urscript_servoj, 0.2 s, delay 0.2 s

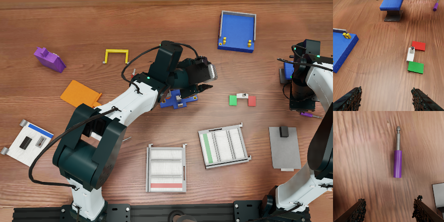R joints -12 107 71 -51 22 89, 320 -387 71, -4 -39 -92, -98 20 -4, 42. L joints -29 112 69 4 37 38, 382 -87 132, 24 -83 -51, -97 -16 -18, 44. Camera 18 46 899, 33 -1 -95, -3 -100 0
servoj([-0.2061, 1.8590, 1.2396, -0.8912, 0.3886, 1.5539]) # right
rq_move(135) # right
servoj([-0.5129, 1.9584, 1.1990, 0.0659, 0.6481, 0.6694]) # left
rq_move(129) # left

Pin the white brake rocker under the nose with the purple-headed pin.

servoj([-0.2116, 1.8820, 1.2223, -0.8933, 0.4351, 1.5533]) # right
rq_move(138) # right
servoj([-0.5727, 2.1522, 1.3323, 0.0746, 0.7315, 0.7338]) # left
rq_move(143) # left
